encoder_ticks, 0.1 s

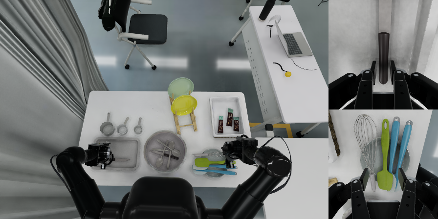R joints 107 -39 -67 94 -126 4 27, 289 -341 158, 0 0 -100, -100 -4 0, 59. L joints -73 36 44 -79 -41 23 13, 282 380 21, 6 17 -98, -100 -1 -7, 25. Camera 75 -9 1268, 41 2 -91, 4 -100 -1
3271,1608,1288,3113,614,2098,2356,59,1218,2463,2546,1148,1579,2307,2191,25

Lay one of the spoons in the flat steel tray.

3271,1608,1288,3113,614,2098,2356,60,1215,2467,2546,1143,1579,2308,2190,32
